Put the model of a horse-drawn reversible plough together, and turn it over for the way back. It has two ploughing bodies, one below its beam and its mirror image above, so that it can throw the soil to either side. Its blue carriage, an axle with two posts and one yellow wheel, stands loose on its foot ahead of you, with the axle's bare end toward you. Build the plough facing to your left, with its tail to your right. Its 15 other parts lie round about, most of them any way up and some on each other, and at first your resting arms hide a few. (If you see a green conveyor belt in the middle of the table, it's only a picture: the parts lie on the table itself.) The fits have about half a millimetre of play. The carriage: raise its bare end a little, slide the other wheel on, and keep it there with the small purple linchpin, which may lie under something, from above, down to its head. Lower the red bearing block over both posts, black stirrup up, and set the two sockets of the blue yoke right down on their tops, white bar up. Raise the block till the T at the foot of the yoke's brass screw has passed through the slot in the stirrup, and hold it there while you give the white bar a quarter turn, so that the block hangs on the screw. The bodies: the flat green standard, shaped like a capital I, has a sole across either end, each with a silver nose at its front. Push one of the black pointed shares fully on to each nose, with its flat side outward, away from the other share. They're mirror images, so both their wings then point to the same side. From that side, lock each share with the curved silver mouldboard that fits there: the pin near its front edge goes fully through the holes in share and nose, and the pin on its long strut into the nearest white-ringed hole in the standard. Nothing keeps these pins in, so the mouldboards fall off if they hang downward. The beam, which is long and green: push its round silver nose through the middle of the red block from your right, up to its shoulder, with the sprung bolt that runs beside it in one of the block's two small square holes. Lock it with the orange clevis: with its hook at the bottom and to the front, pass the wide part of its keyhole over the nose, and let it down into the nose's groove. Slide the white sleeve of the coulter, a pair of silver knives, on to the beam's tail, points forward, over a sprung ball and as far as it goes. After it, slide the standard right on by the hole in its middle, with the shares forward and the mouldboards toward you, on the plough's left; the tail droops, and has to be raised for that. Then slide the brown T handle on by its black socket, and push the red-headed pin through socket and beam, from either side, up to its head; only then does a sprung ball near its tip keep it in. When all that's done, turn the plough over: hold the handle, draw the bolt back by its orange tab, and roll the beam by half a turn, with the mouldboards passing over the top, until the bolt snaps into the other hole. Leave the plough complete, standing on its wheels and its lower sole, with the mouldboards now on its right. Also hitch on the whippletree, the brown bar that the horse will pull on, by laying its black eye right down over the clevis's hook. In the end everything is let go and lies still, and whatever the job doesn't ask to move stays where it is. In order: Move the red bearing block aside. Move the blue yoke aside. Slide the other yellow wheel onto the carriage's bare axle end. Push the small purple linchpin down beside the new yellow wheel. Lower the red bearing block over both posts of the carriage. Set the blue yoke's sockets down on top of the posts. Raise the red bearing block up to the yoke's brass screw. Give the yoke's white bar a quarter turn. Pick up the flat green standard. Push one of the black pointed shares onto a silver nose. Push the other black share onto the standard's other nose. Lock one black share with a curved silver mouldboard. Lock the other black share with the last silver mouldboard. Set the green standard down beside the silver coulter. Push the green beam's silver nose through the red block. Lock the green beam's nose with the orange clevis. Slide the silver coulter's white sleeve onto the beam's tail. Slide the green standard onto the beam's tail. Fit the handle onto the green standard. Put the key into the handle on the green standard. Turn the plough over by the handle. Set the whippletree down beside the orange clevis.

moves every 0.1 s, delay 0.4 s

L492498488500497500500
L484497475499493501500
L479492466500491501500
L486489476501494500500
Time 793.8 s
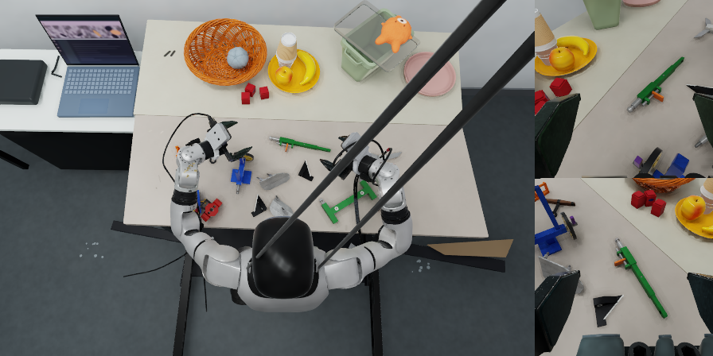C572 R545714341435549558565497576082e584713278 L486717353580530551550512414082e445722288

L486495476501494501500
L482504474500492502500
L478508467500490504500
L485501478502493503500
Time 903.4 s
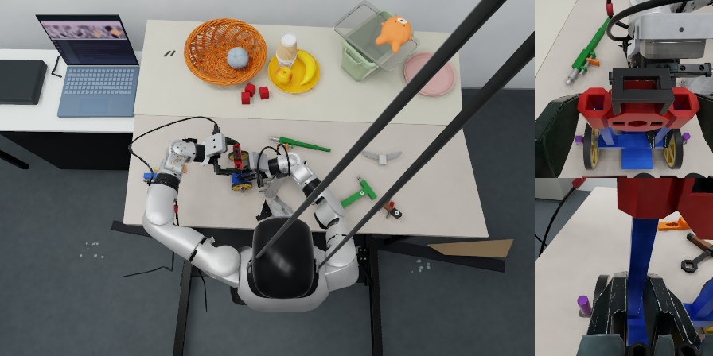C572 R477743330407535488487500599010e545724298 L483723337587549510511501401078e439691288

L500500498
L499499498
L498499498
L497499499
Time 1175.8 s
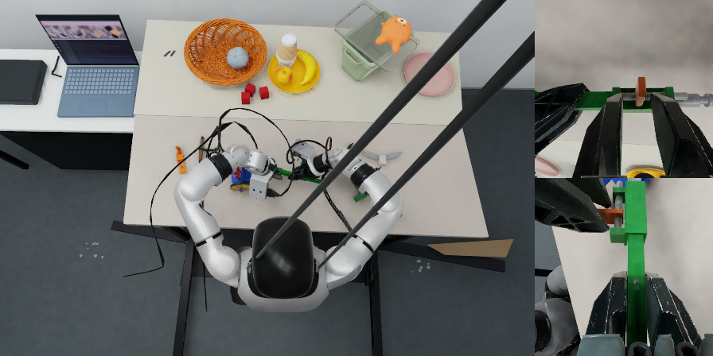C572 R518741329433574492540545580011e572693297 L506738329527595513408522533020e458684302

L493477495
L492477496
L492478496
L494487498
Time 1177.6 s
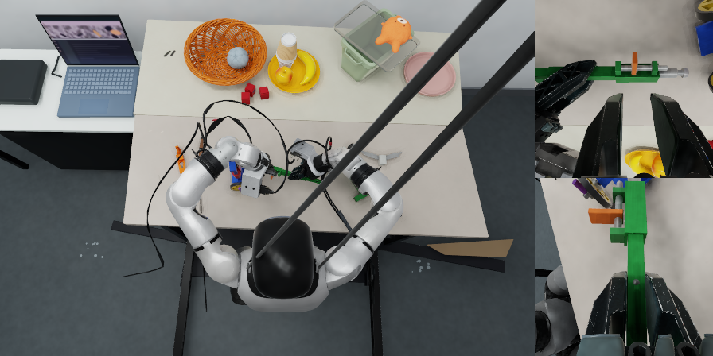C572 R518741329433573492540545580011e572692297 L502724327527595513408521533020e456677298

L517477469477497464506
L513476475477495465500
L511476480477493465500
L507476487478490465500
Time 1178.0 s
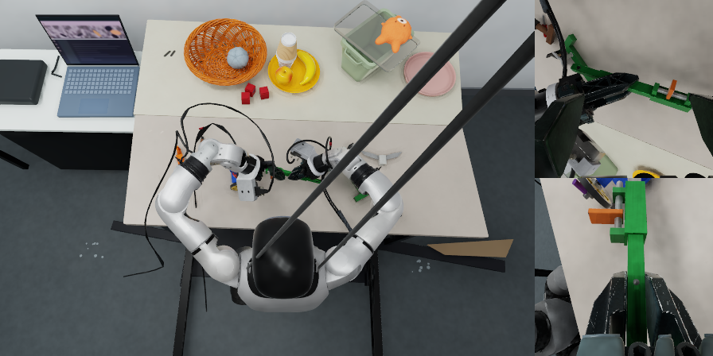C572 R518741329433573492540545580011e572692297 L505720320556583496419556517076e449680295

L503475492478488466500
L499475498478486467500
L496475503478485468500
L493477509478483469500
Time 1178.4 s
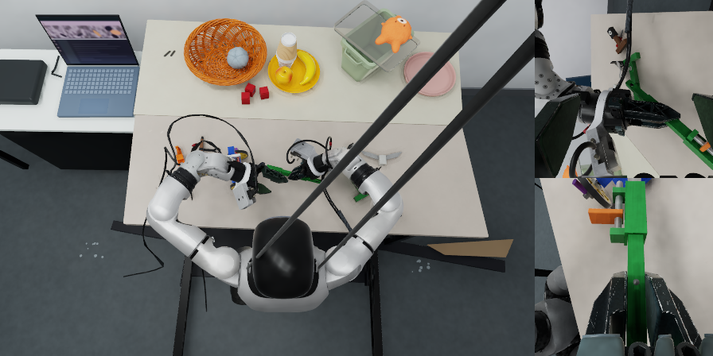C572 R518741329433573492540545580011e572692297 L510713312585549484449586492081e442687291

L491477512477482470500
L487478516477480471500
L485480518476479471500
L483485520475478473500
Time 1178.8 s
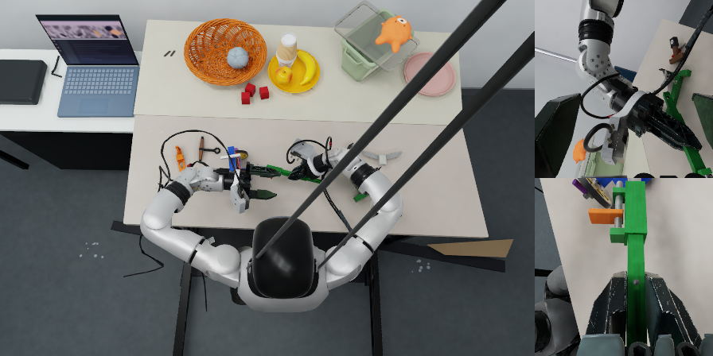C572 R518741329433573492540545580011e572692297 L509706312600504496495591459081e437693285

L482488520475477474500
L480494519474476476500
L479500517473476477500
L477509514473475479500
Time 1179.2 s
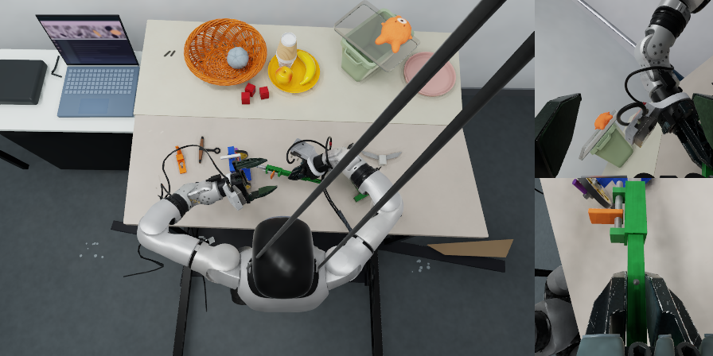C572 R518741329433573492540545580011e572692297 L505699318593472524537571441081e434696280

L475515512472474481500
L473528508471473485500
L471538505470473489500e497511492
L470547502469473492500e498514494
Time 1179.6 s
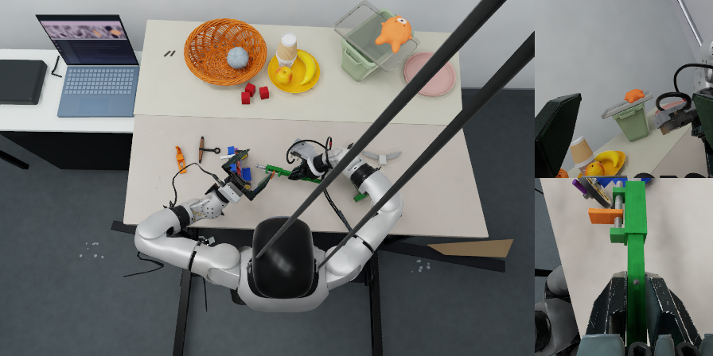C572 R518741329433573492540545580011e572692297 L497696325570459559572537441081e433697277

L470546500471473493500
L475546498471474493500
L477552496469474494500
L492558489467479496500
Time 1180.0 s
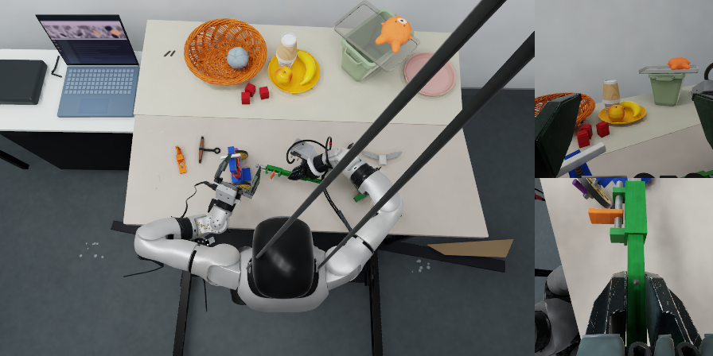C572 R518741329433573492540545580011e572692297 L486707330537476590593505463081e432700276

L506561482466482497500
L509541484477491498500
L502514492491495500500
L497494500
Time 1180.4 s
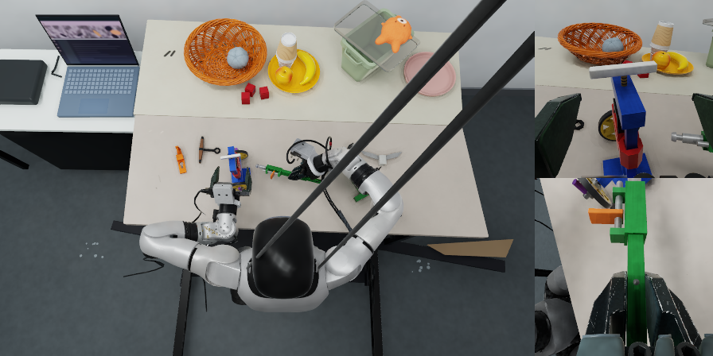C572 R518741329433573492540545580011e572692297 L477722331508504600599489493081e433705277

L502496498
L502497497
L503498497
L502498498
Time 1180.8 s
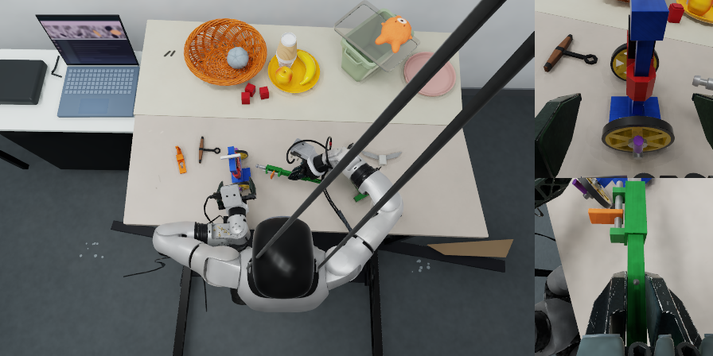C572 R518741329433573492540545580011e572692297 L478738327492533594598488513081e437717279

L501498499
hold
hold
hold
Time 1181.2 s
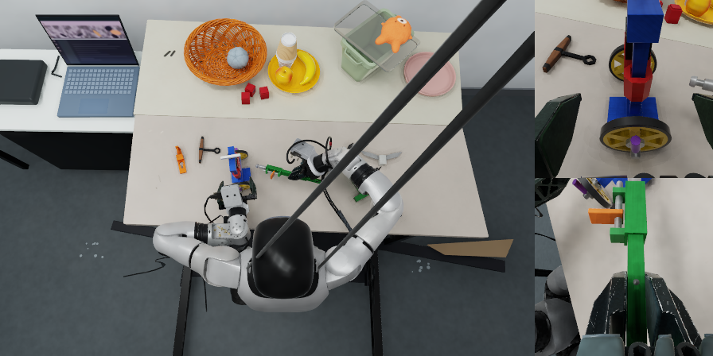C572 R518741329433573492540545580011e572692297 L479738327492533594598487513081e438717280

hold
L499502502500501500460
L499503504499501500460
L499504507499500500471
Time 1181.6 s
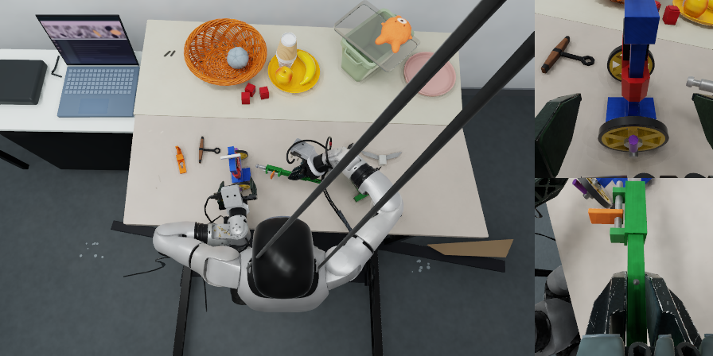C572 R518741329433573492540545580011e572692297 L479737326493533594598487512081e437717279

L499505508499500500490
L499504509
L500503509e501505498
L500502507e501506497
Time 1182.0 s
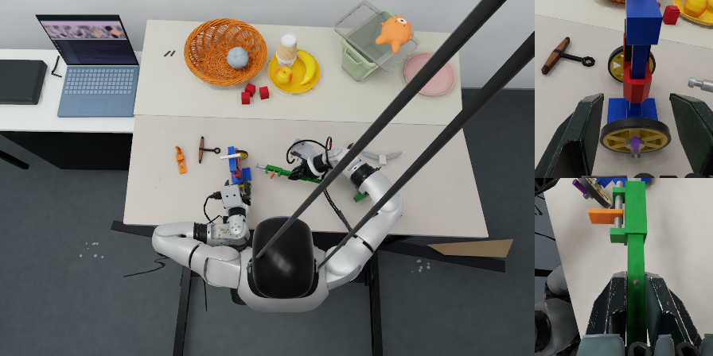C572 R518741329433573492540545580011e572692297 L478738327493533594599488511044e437717279

L500502507
L499501509
L499503509
L499503510
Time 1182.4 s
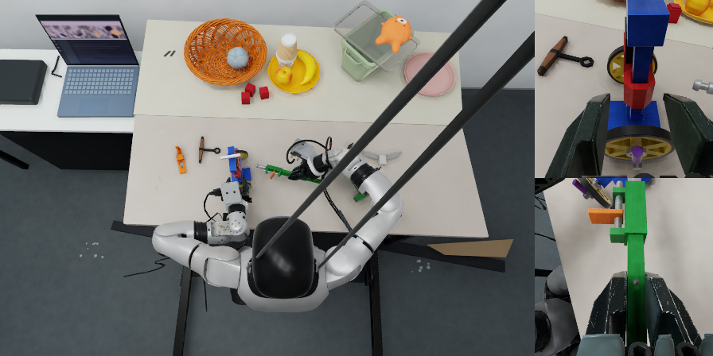C572 R518741329433573492540545580011e572692297 L478739329494534594599487511039e437717279

L500502507
L500501504500499499461
L500499502500499499461
L500499502500499499476
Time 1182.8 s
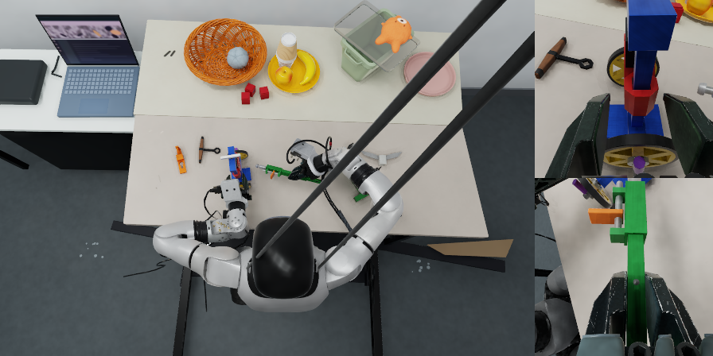C572 R518741329433573492540545580011e572692297 L478740332494533594599488511039e437718279

L500499502500499500479
L500499502500499500479
L500499502501500500479
hold
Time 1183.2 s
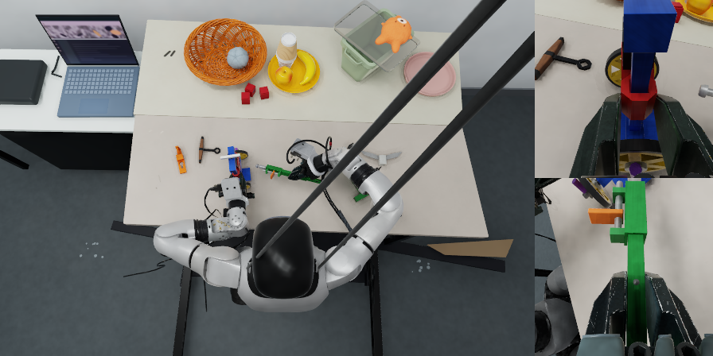C572 R518741329433573492540545580011e572692297 L478740332494534594599488511022e438718279

hold
hold
hold
R500501507510492503490 L501499500500502504490
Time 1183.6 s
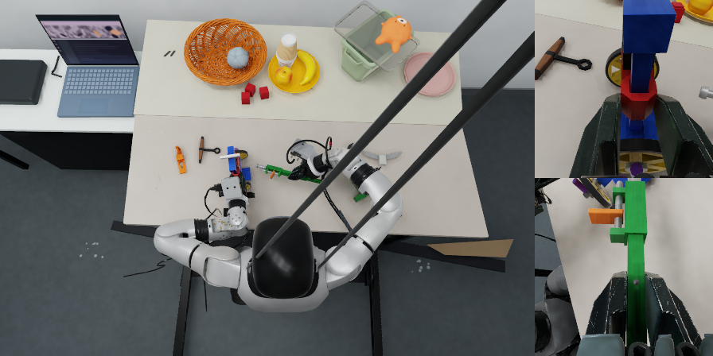C572 R518741329433573492540545580011e572692297 L478740333493534594599488512022e438718280

R500502514520483506490 L502499500500503507490
R501505520528477507490 L503500500499505510490
R501506520529476506490 L504501499498506511490
R499506520529476506490 L503502498498504507490
R497505520529477506490 L502502498499502504490
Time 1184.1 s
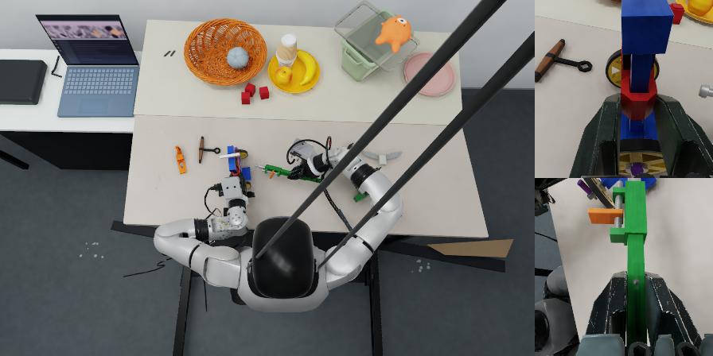C572 R517741330431572492534542584011e572693297 L478740333493533594599490511022e438718280

R489504513520484504490 L501502498
R483501508512491502490 L502502498
R487501502504497500490 L502502498e500504496
R494501501 L501502498e500504496
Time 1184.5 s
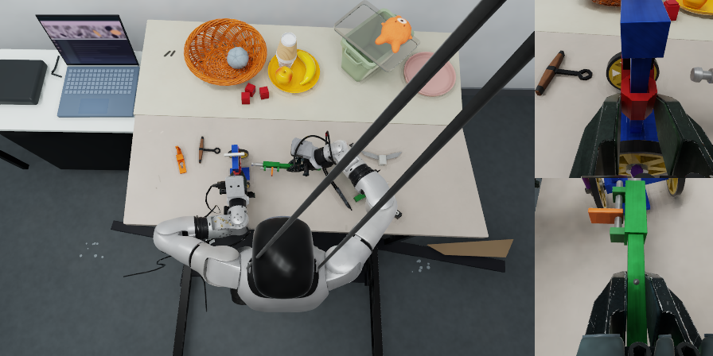C572 R516742337425566495505513599011e570698299 L479740334494532594600500506022e438717281

hold
hold
hold
hold
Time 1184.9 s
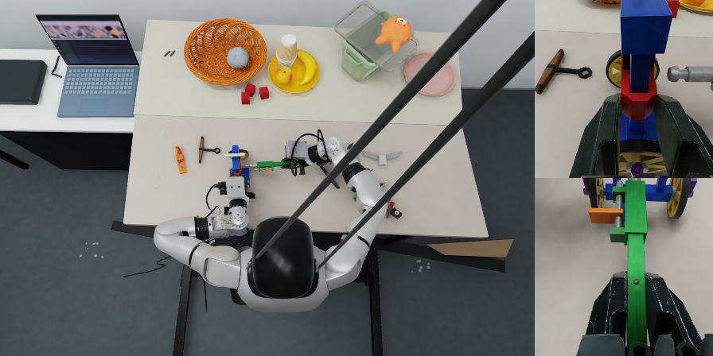C572 R512743339423564495494500600011e566702301 L479740333494533594600501506022e438717281

hold
hold
hold
hold
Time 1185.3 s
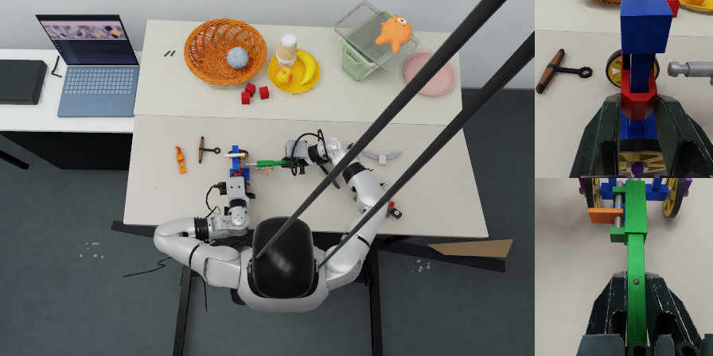C572 R512743340423564496494499600011e566702301 L479740333494533594600501506022e438717280

hold
R498500501
R495500502
R495501502
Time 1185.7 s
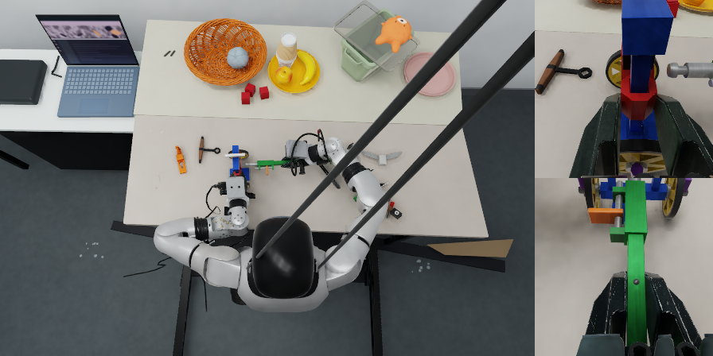C572 R512743340424564497495499600011e566702301 L479740333494533594600501506022e438718280

R493501501501499499490
R493501503
R494501501
R496502500
R500501501
hold
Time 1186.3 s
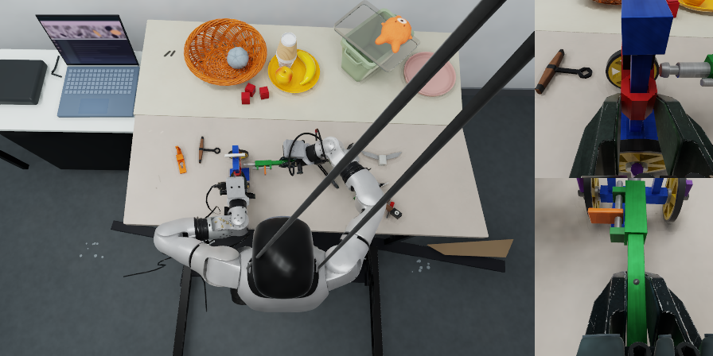C572 R510743340424565496494499600011e565702301 L479740333494533594600501506022e438718280

hold
hold
hold
hold
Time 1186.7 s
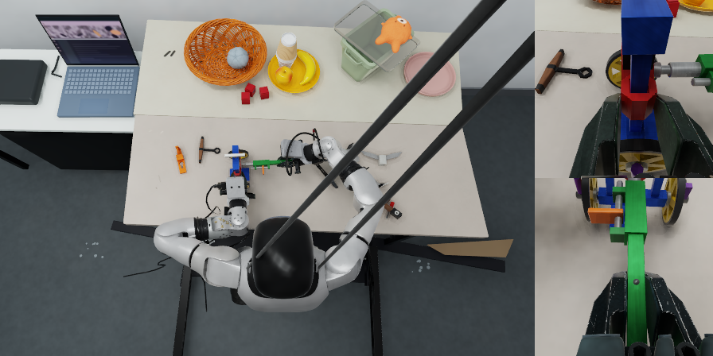C572 R509743340424565496494498600011e564701302 L479740333494533594600501506022e438718280

R499500500
R498500500
R497500500
R497500500
R497500500
R496500500
R496500500
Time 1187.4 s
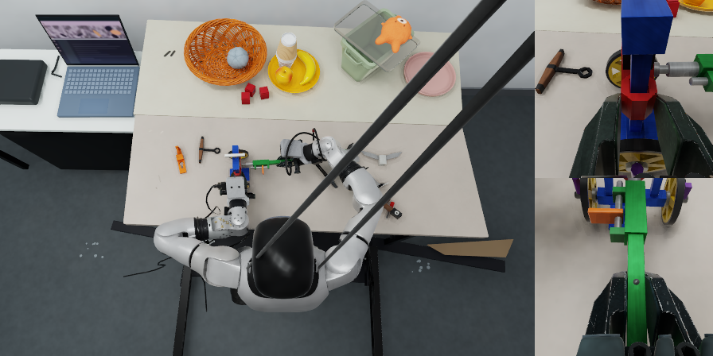C572 R508743340424565496493498600011e564702302 L479740333494533594600501506022e438718280

R497500500
hold
hold
hold
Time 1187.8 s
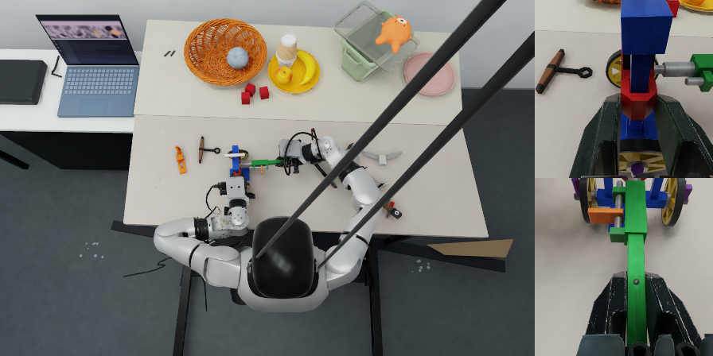C572 R507743340424565496494498600011e563702302 L479740333494533594600501506022e438718280

R497500500
R494500500
R494500500
R493500500
R492500500
R493500500
R493500500
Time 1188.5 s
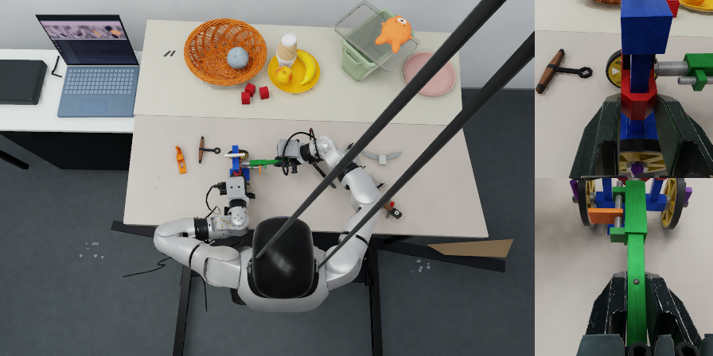C572 R506743341424565496494498600011e562702303 L479740333494533594600501506022e438718280

R493500500
R493500500
R493500500
R493500500
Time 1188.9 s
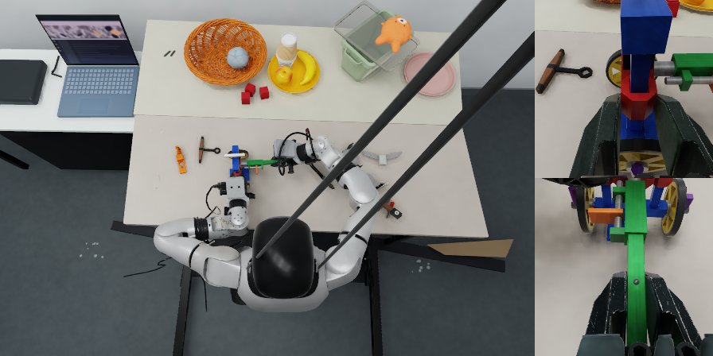C572 R504743340424565497493498600011e561702303 L479740333494533594600501506022e438718280

R493500499
R495500500
R495500500
R495500500
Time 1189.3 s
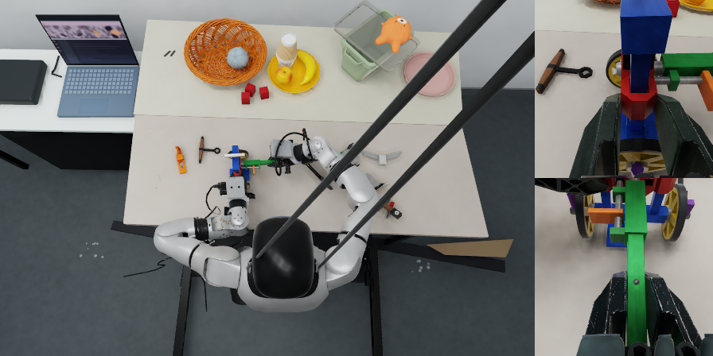C572 R501743340424565496493498600011e560702304 L479740333494533594600501506022e438718280

R496500499
R495500499
R494500500
R495500500
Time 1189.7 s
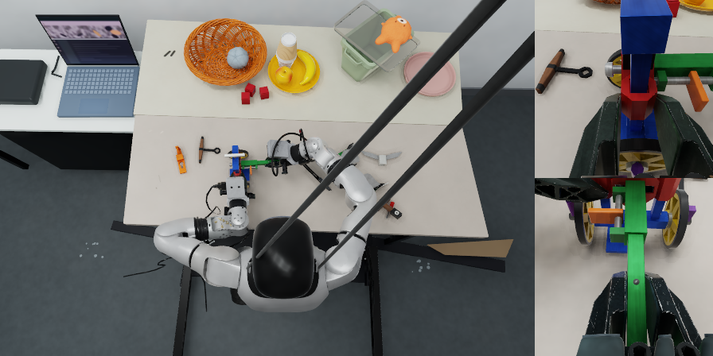C572 R499743340424565497494498600011e559702304 L479740333494533594600501506022e438718280

R497500500 L503499500
R497499500 L503499500
R498500500 L503499500
R498500500 L503499500
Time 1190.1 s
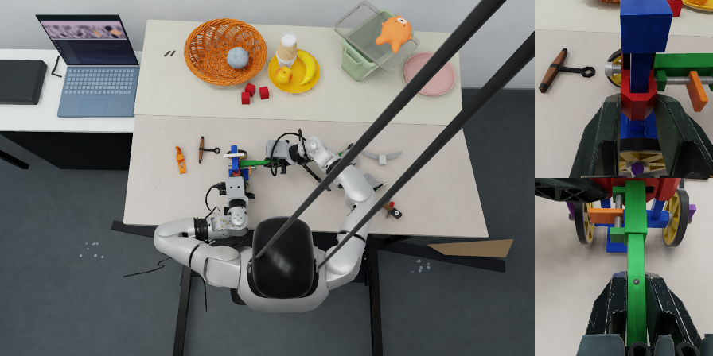C572 R499743340425566496494498600011e558702304 L478740333493533594600502507022e438718280

R498499500 L503499500
R498499500 L503499500
R500500500 L503499500
L503499500
L503499500
L502499500
L502499500500501499517
L502499501500501499517
L502499500500501499514
L497500500
L496500500
L497500501
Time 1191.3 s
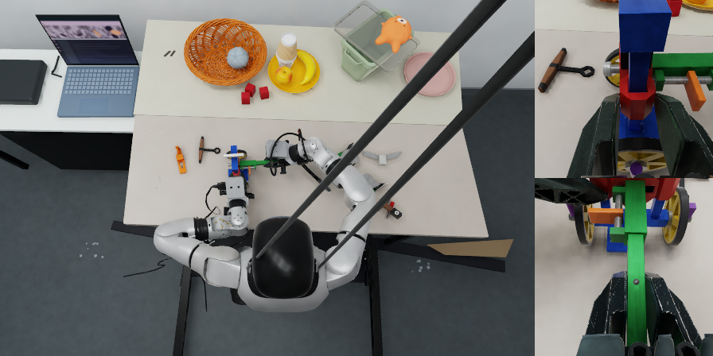C572 R498743340425566497494498600011e558702304 L479740333495533594600501505030e438718280

L497500501
L497499500
L498497500
L499485500
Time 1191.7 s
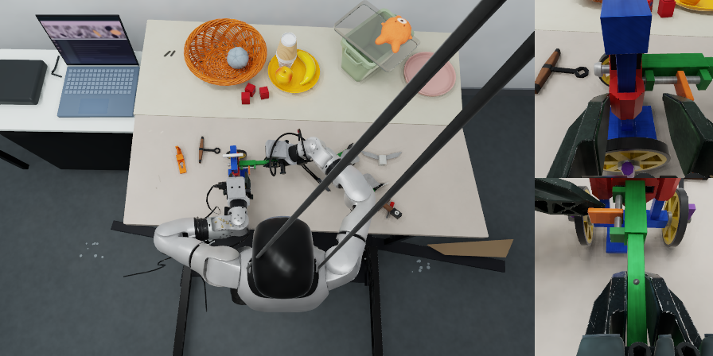C572 R498743340425566497494498600011e558702304 L480740333496533594600500504038e438718280

L500473500
L500479499
L500492498
hold
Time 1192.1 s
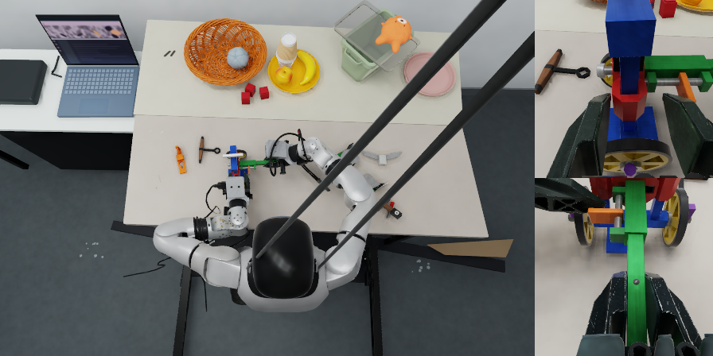C572 R498743340424565497494498600011e558702304 L479739333496533594600500505038e438717280

hold
hold
hold
L496503491497506505500
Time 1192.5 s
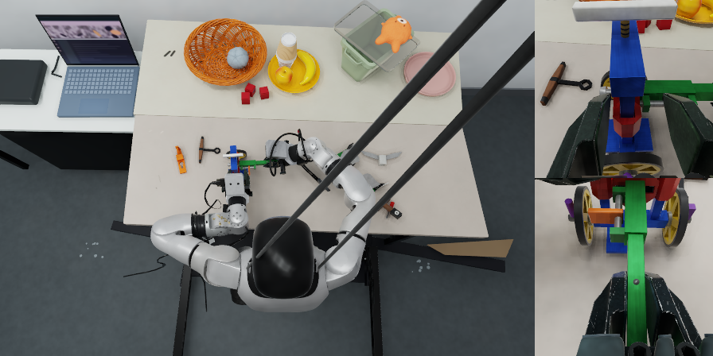C572 R498743340424565497494498600011e558702304 L480733333496533594600499505038e437713282

L493505482494513509500
L489506484489523514540
L490507491485530516540
L486507497484533518530
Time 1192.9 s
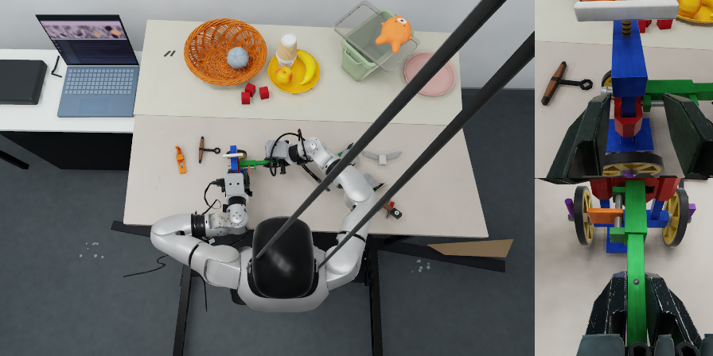C572 R498743340424565497494498600011e558702304 L479733333496533594600500504038e436711280

L487509499483534518510
L482509501485533520500
L480509502487533522500
L474508505491533524500
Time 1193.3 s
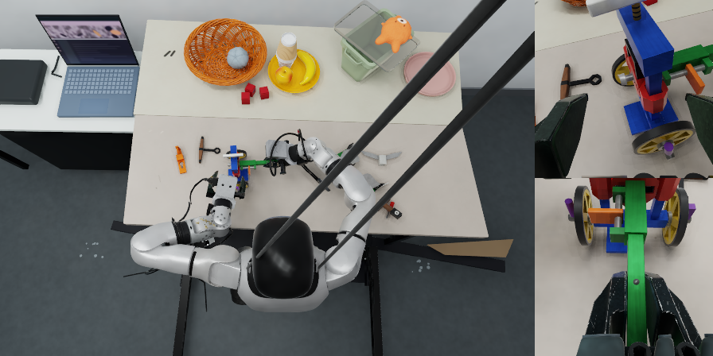C572 R498743340424565497494498600011e558702304 L474733329513545589596518477075e431696270

L471508508494533525500
L469507510498532526500
L470506511500533525500
L470506512502534525500
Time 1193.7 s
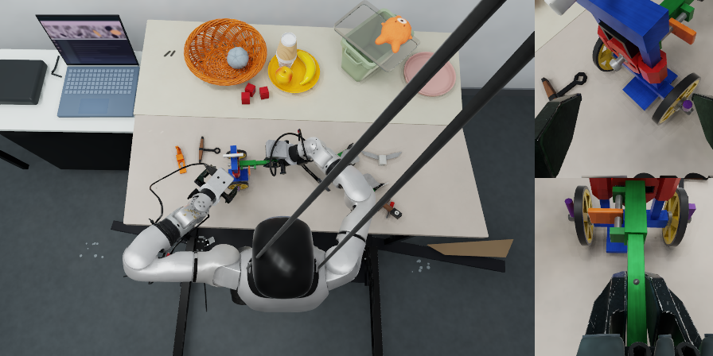C572 R498743340424565497494498600011e558702304 L471736328536564568570529435080e432686263

L469507512503534525500
L468508512505534525500
L469507512506534524500
L469507513507534525500
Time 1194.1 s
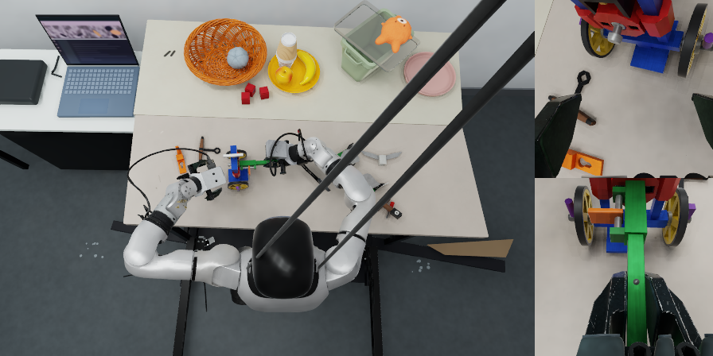C572 R498743340424565497494498600011e558702304 L463739330540578549528540413080e431689266

L468508513507534525500
L467509513507532527500
L467510512508531528500
L467511512510528529500
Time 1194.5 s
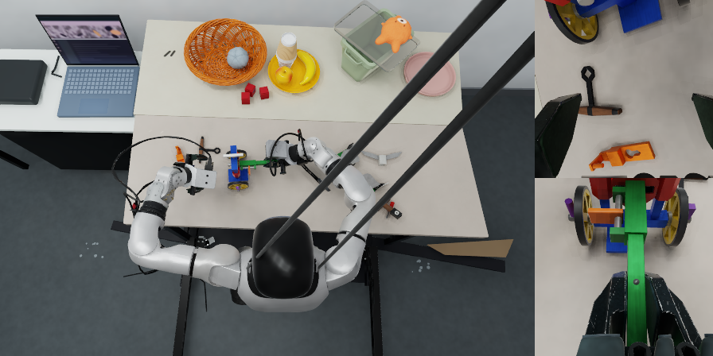C572 R498743340424565497494498600011e558702304 L454743333535586536478545413080e432694272

L467513513511526530500
L468514516514521532500
L470514519518518533500
L473512522522516533500
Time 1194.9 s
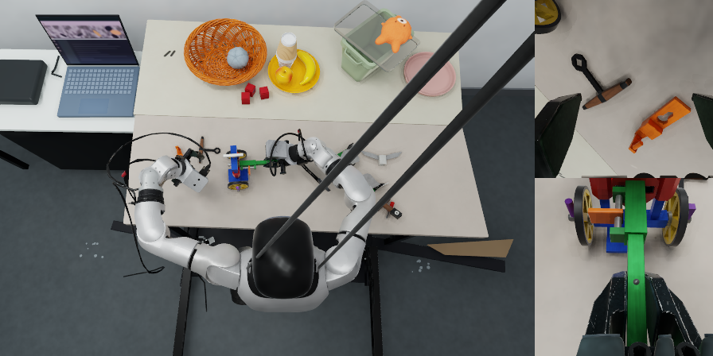C572 R498743340424565497494498600011e558702304 L446746338522592533438540433080e434698280

L475510525524516533500
L484503519517510522500e497511493
L492497512510505510500e499508497
L498492508505501502500
